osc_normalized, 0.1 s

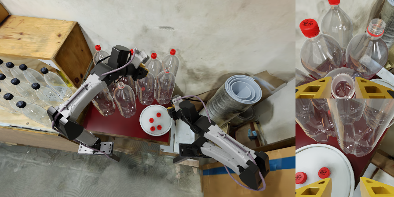R 222 -151 150, 68 39 -62, 50 -86 0, 30. L 343 17 349, 49 -70 -52, -82 -58 1, 25. Camera -145 -4 913, 49 0 -87, 2 -100 1

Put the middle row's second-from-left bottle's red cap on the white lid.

[0.000, 0.000, 0.000, 0.000, 0.000, 0.000, 0.37, 0.002, -0.002, 0.023, 0.000, 0.000, 0.000, 0.61]
